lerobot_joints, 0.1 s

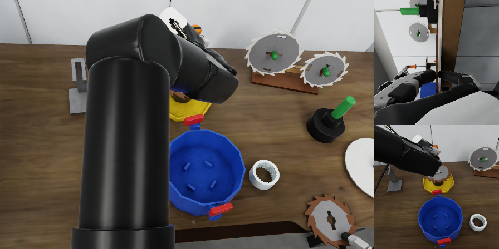R joints 40 -64 27 -40 124 -12 -32, 177 -310 8, 97 23 0, 0 1 -100, 3, tips -5 132 176, -4 153 173, -14 122 115, -33 124 111, -52 127 109. L joints -97 15 -120 11 -130 3 71, 613 5 230, 56 -61 -56, 78 62 11, 24, tips 9 122 179, 8 165 176, 17 124 114, 36 124 110, 55 128 108. Camera 84 181 724, 50 -20 -84, -16 -98 14
{"right_j1.pos": 39.7, "right_j2.pos": -64.4, "right_j3.pos": 27.0, "right_j4.pos": -40.3, "right_j5.pos": 123.9, "right_j6.pos": -12.0, "right_j7.pos": -32.0, "right_grip.pos": 3, "right_thumb_x.pos": -4.8, "right_thumb_y.pos": 132.5, "right_thumb_z.pos": 176.0, "right_index_x.pos": -4.0, "right_index_y.pos": 153.4, "right_index_z.pos": 173.3, "right_middle_x.pos": -14.2, "right_middle_y.pos": 122.1, "right_middle_z.pos": 114.9, "right_ring_x.pos": -33.3, "right_ring_y.pos": 123.9, "right_ring_z.pos": 111.1, "right_little_x.pos": -52.1, "right_little_y.pos": 127.3, "right_little_z.pos": 108.7, "left_j1.pos": -96.7, "left_j2.pos": 15.5, "left_j3.pos": -120.2, "left_j4.pos": 10.6, "left_j5.pos": -130.4, "left_j6.pos": 2.5, "left_j7.pos": 71.1, "left_grip.pos": 23, "left_thumb_x.pos": 9.4, "left_thumb_y.pos": 121.5, "left_thumb_z.pos": 179.1, "left_index_x.pos": 7.5, "left_index_y.pos": 164.5, "left_index_z.pos": 175.9, "left_middle_x.pos": 17.2, "left_middle_y.pos": 123.7, "left_middle_z.pos": 114.4, "left_ring_x.pos": 35.6, "left_ring_y.pos": 124.1, "left_ring_z.pos": 110.3, "left_little_x.pos": 55.0, "left_little_y.pos": 127.9, "left_little_z.pos": 108.1}

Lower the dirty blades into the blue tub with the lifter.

{"right_j1.pos": 41.2, "right_j2.pos": -66.0, "right_j3.pos": 23.0, "right_j4.pos": -45.4, "right_j5.pos": 125.7, "right_j6.pos": -13.0, "right_j7.pos": -36.0, "right_grip.pos": 0, "right_thumb_x.pos": -4.8, "right_thumb_y.pos": 132.4, "right_thumb_z.pos": 176.0, "right_index_x.pos": -4.0, "right_index_y.pos": 153.1, "right_index_z.pos": 173.1, "right_middle_x.pos": -14.1, "right_middle_y.pos": 122.1, "right_middle_z.pos": 114.7, "right_ring_x.pos": -33.3, "right_ring_y.pos": 123.9, "right_ring_z.pos": 111.1, "right_little_x.pos": -52.1, "right_little_y.pos": 127.3, "right_little_z.pos": 108.7, "left_j1.pos": -99.5, "left_j2.pos": 15.7, "left_j3.pos": -122.0, "left_j4.pos": 10.0, "left_j5.pos": -132.9, "left_j6.pos": 2.1, "left_j7.pos": 69.4, "left_grip.pos": 0, "left_thumb_x.pos": 9.4, "left_thumb_y.pos": 121.0, "left_thumb_z.pos": 179.3, "left_index_x.pos": 7.5, "left_index_y.pos": 163.7, "left_index_z.pos": 175.6, "left_middle_x.pos": 17.2, "left_middle_y.pos": 123.7, "left_middle_z.pos": 114.4, "left_ring_x.pos": 35.6, "left_ring_y.pos": 124.1, "left_ring_z.pos": 110.2, "left_little_x.pos": 55.0, "left_little_y.pos": 127.9, "left_little_z.pos": 108.0}
